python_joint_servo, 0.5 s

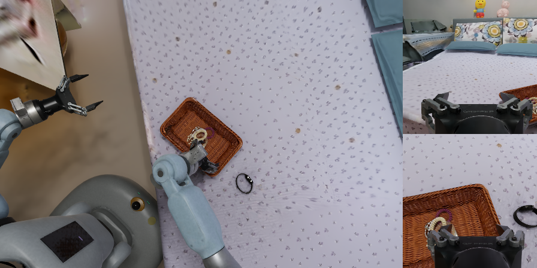R joints 20 57 -61 105 138 -4 87, 533 -105 99, 46 -16 -87, -22 -97 6, 90. L joints 95 -60 -71 -134 -41 35 23, 419 325 248, 92 -27 -29, -29 -96 0, 104. Camera 453 -126 1166, 10 9 -99, 68 -73 0
right.servo_j([0.341, 0.997, -1.067, 1.826, 2.402, -0.061, 1.516])
right.gripper.move(0.090)
left.servo_j([1.660, -1.047, -1.242, -2.346, -0.719, 0.604, 0.399])
left.gripper.move(0.104)

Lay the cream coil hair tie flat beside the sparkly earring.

right.servo_j([0.442, 1.152, -1.151, 1.668, 2.575, -0.076, 1.489])
right.gripper.move(0.091)
